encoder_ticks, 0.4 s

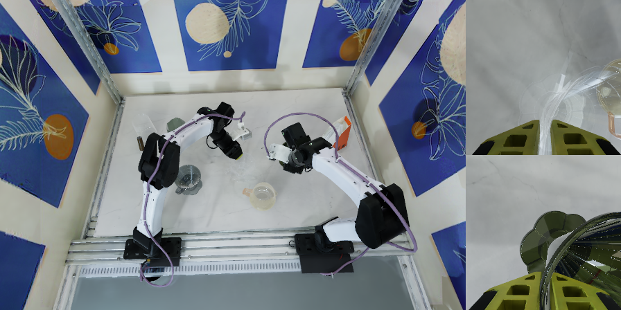R joints 25 76 54 -47 8 -48, 279 -208 127, 39 3 -92, 87 -33 36, 5. L joints -33 124 101 -58 31 25, 333 -13 91, -17 -50 -85, -82 -41 41, 6. Camera -187 -2 971, 51 1 -86, -2 -100 -3
2328,2908,2666,1514,2142,1505,5,1678,3456,3196,1388,2406,2327,6

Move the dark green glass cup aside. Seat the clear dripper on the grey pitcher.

2328,2916,2671,1527,2121,1490,0,1716,3246,3029,1534,2307,1985,0
